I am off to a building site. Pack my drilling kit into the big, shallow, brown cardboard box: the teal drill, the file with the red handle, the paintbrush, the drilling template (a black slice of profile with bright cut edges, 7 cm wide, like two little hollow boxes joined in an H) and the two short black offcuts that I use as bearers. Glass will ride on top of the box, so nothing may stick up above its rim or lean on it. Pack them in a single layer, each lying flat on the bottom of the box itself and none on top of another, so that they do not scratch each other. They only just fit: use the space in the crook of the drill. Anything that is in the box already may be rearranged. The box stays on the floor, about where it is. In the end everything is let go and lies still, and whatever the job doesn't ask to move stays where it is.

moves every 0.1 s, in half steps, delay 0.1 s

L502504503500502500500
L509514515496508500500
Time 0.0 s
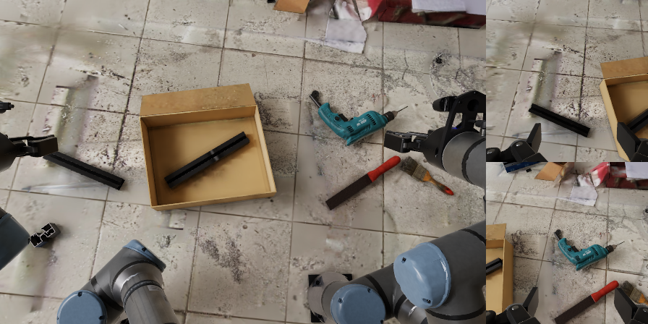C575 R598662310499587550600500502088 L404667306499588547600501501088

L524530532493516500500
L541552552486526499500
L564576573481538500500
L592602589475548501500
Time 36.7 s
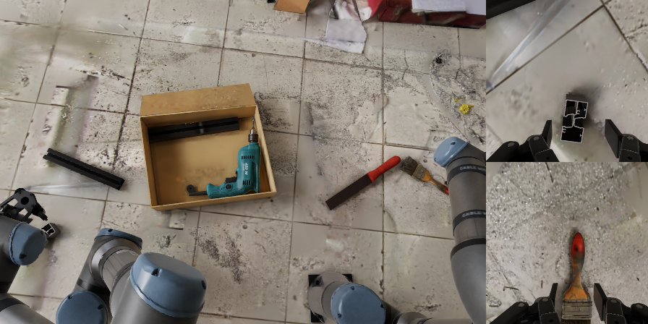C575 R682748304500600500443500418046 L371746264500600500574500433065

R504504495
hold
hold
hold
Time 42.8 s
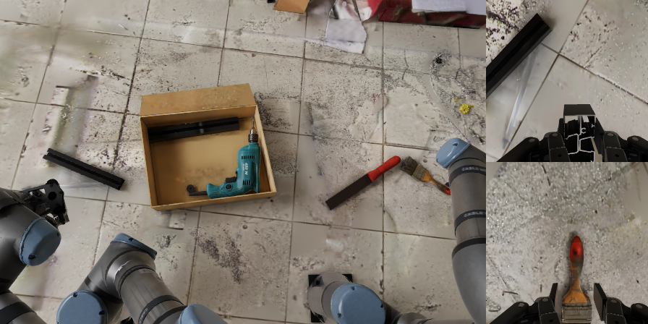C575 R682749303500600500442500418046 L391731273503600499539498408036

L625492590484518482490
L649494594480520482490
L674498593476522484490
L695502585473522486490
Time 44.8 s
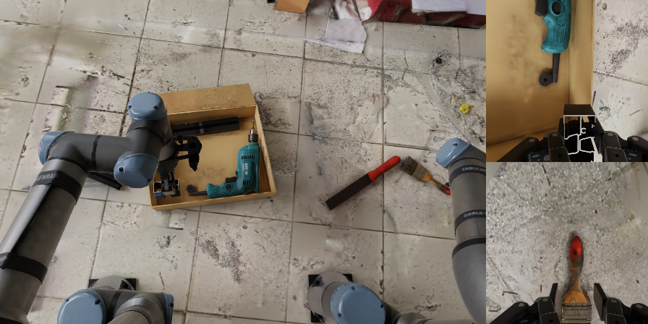C575 R682749303500600500442500418046 L465735292505593463512462408036

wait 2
L499508498
L500518496
L500530496
L500540496
L499546498
L499548498
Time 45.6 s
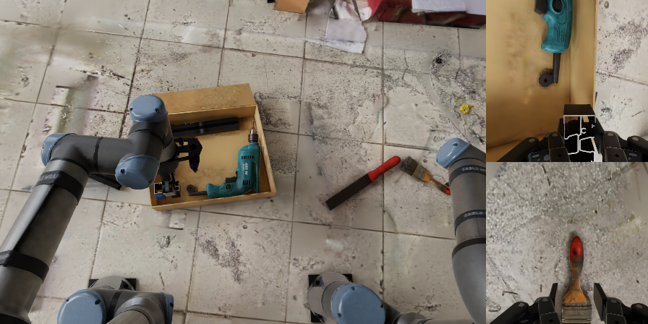C575 R682749303500600500442500418046 L465739292505593463512462408036

L500550500
L500550500
L500538500
L500540500
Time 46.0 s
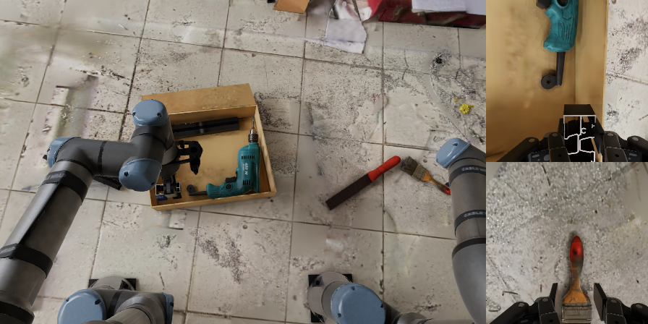C575 R682749303500600500442500418046 L465744292505593463512462408036

L499540498
L499544498
L499548498
L500548500
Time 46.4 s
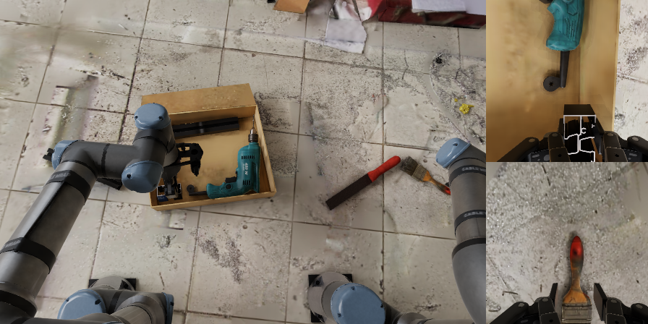C575 R682749303500600500442500418046 L465749292505593463512462408036

L500550500
L500538500
L500536500
L500534500
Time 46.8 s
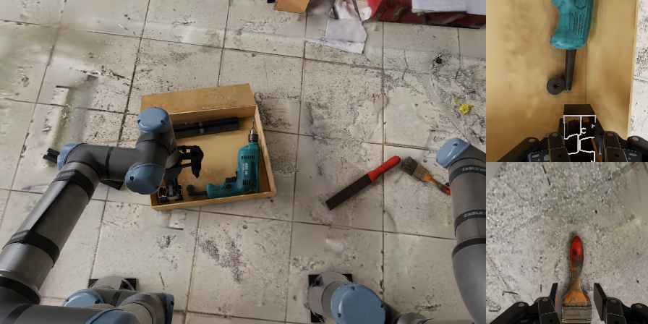C575 R682749303500600500442500418046 L465754292505593463512462408036

L499530498
L499526498
L499520498
L500514500
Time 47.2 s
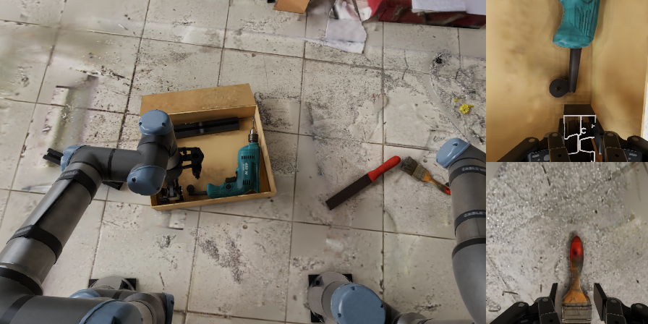C575 R682749303500600500442500418046 L465758292505593463512462408036

L500510500
L500506500
L500504500500500500514
L500502500500500500507
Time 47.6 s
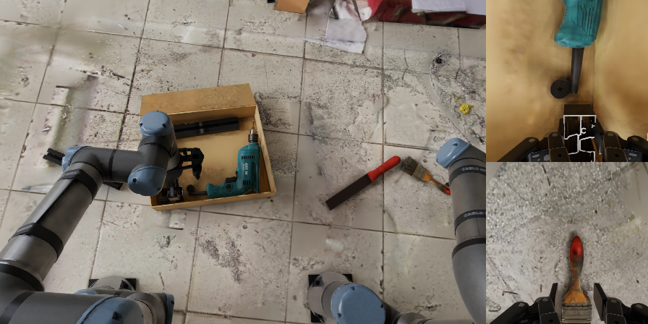C575 R682749303500600500442500418046 L465759292505593463512462408036

L499502498500500500507
L499502498500500500507
L499496498500500500507
L500490500
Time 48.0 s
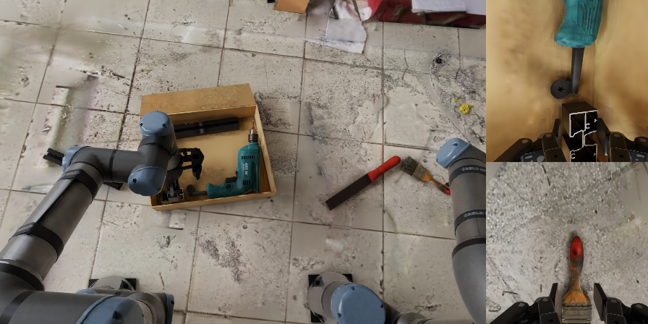C575 R682749303500600500442500418046 L465759291505593463512462408042

L500470500
L500450500
L499428503
L499412503
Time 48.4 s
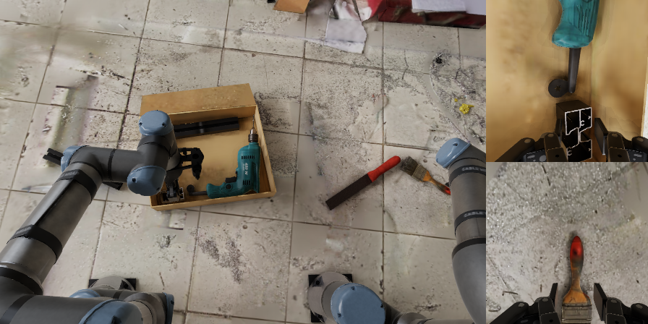C575 R682749303500600500442500418046 L465755291505593462512462408042

L499402503
L500396500
L500370500500500500523
L500346500500500500523
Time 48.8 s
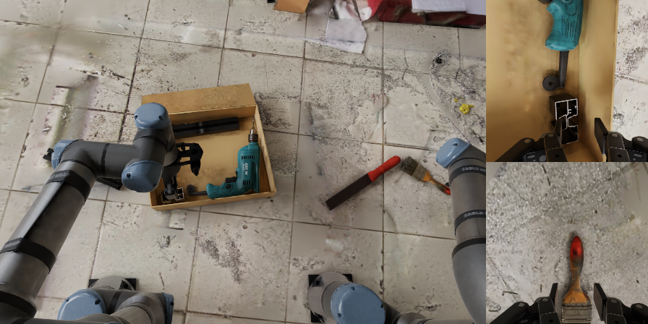C575 R682749303500600500442500418046 L465744291505593462512462408042

L500360500500500500523
L500382500502500499523
L500416500502500499513
L500444500
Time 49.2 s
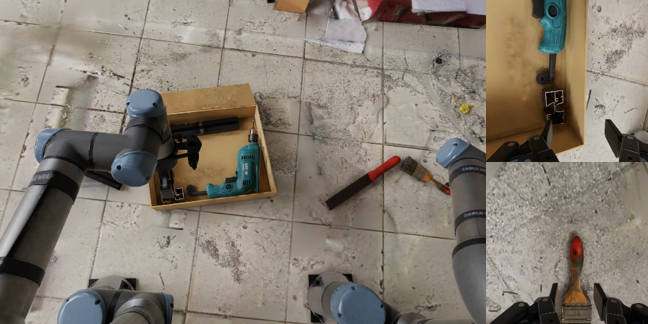C575 R682749303500600500442500418046 L465728292505593462512462408065

L500466500
L500480500
L500488500
L498492501
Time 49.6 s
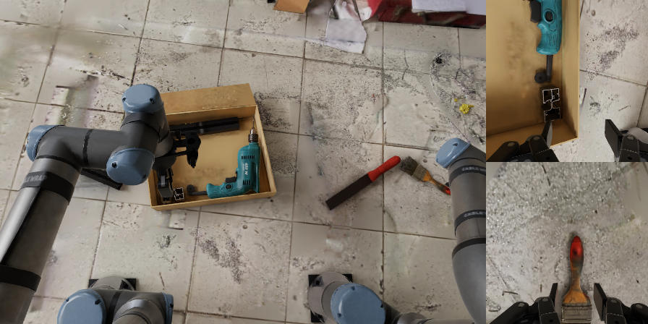C575 R682749303500600500442500418046 L465725291505593463512462408065

L498494501
hold
hold
hold
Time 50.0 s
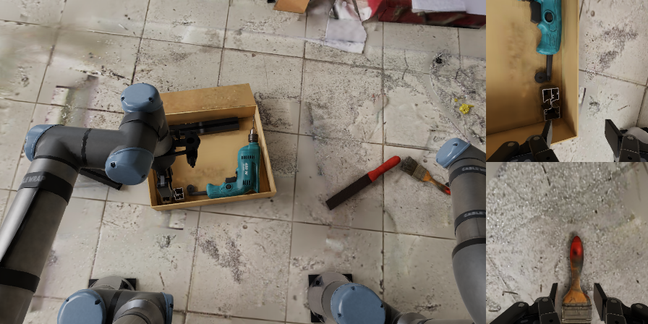C575 R682749303500600500442500418046 L465724292505593463512463408065

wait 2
L497504502
L487508513503504498500
L467516527507506496500
L445526543511512491500
L419536559514516489500
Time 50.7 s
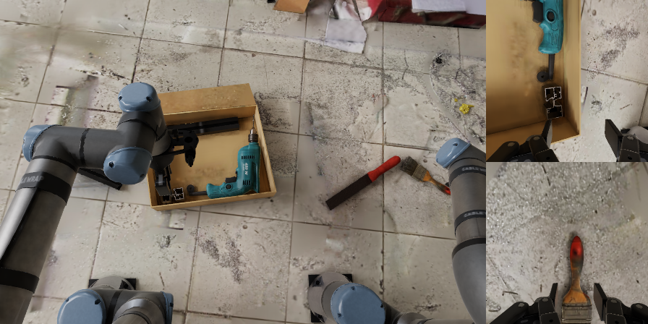C575 R682749303500600500442500418046 L462725294506593465510464407065

L396546571519522486500
L373552580524526485500
L351556582528530488500
L331558580530532488500
